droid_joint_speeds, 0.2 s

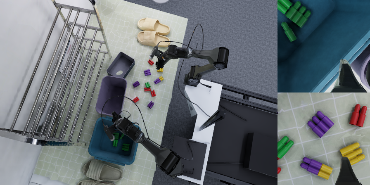R joints -1 68 -46 -4 56 16, 238 -315 125, 23 -8 -97, -25 -97 2, 41. L joints -23 100 -91 1 63 -74, 390 132 174, 31 -12 -94, 69 -66 31, 29. Camera 239 219 1309, 6 -25 -97, -97 -26 0

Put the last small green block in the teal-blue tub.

[0.44, -1.45, 0.97, -0.08, -0.46, -0.26, 0.59, -0.59, 0.18, -0.20, -0.03, 0.09, 1.00, 0.71]
